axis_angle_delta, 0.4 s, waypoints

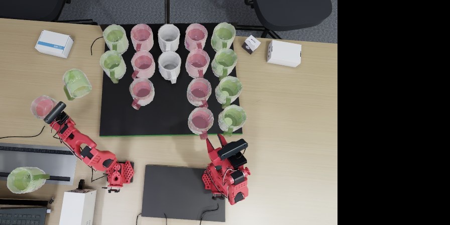R 109 -141 189, 71 37 -60, -46 89 1, 36. L 170 453 74, 41 61 -68, 83 -56 0, 24. Camera 2 0 919, 25 1 -97, 6 -100 0

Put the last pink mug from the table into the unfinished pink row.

right position: 0.0 0.0 0.0; rotation: 0.35 -0.67 -0.66 0.1; gripper: 3.6
left position: -0.4 0.3 1.4; rotation: -0.55 0.36 0.75 1.3; gripper: 0.0
